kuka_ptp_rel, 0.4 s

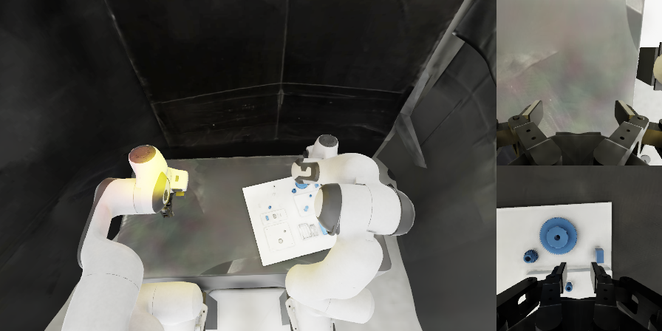R joints -23 13 12 -136 -7 150 -58, 504 -341 87, 2 -1 -100, 14 -99 2, 30. L joints 0 -41 -1 -153 1 112 45, 331 248 311, 1 2 -100, -100 3 -1, 85. Camera -85 -27 1222, 52 -1 -85, -5 -100 -2

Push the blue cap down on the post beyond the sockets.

R: PTP_REL {A1 0.02, A2 3.36, A3 -1.42, A4 1.65, A5 -0.22, A6 1.69, A7 -0.76}
R: GRIP(30.2)
